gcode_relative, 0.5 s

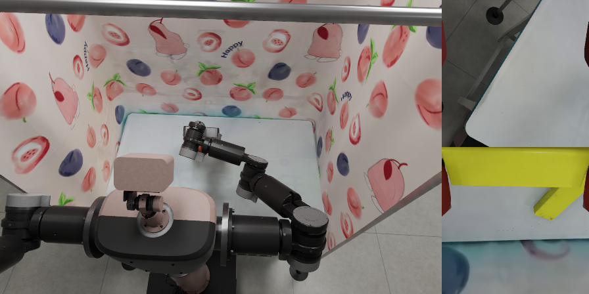R 555 -52 75, 47 2 -88, 3 100 4, 84. L 262 479 362, 58 -5 -82, 46 -80 38, 106. Camera -209 -175 1231, 53 3 -85, 6 -100 0

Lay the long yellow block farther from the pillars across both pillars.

T1 G91 G1 X1.1 Y0.7 Z-4.2 A0.1 B-0.1 C0.2 S82.1
